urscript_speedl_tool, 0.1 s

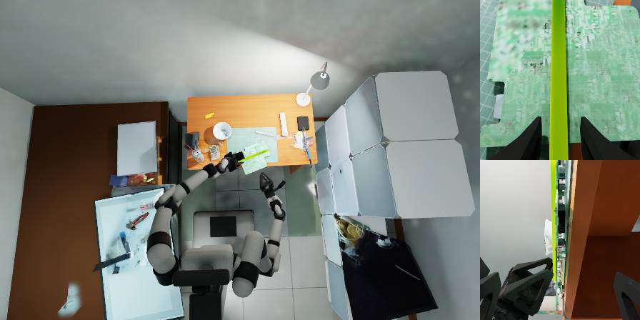R 130 1452 192, -37 0 93, 1 100 0, 89. L 6 1433 279, 68 68 25, 34 0 -94, 30. Camera 1465, 0 98 19, 100 0 0

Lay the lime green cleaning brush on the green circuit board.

speedl(in_tool([0.000, 0.000, 0.000, 0.00, 0.00, 0.00]), a=5) # right
rq_move(0) # right
speedl(in_tool([0.020, -0.008, -0.023, 0.02, -0.01, 0.00]), a=5) # left
rq_move(168) # left
